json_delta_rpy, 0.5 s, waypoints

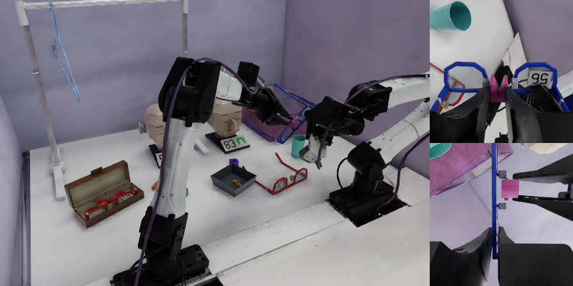R 189 -235 210, 89 0 -45, 26 82 51, 4. L 243 -196 192, 4 -90 -44, -33 -42 84, 19. Camera -466 417 610, 78 -39 -49, -45 -89 1

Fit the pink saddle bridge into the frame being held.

{"right": {"position": {"x": -0.1, "y": 0.2, "z": -0.2}, "rotation": {"roll": 0.1, "pitch": 0.1, "yaw": 0.1}, "grip": 0.00}, "left": {"position": {"x": -0.1, "y": -6.4, "z": -1.5}, "rotation": {"roll": -0.2, "pitch": 0.7, "yaw": -0.5}, "grip": 0.00}}
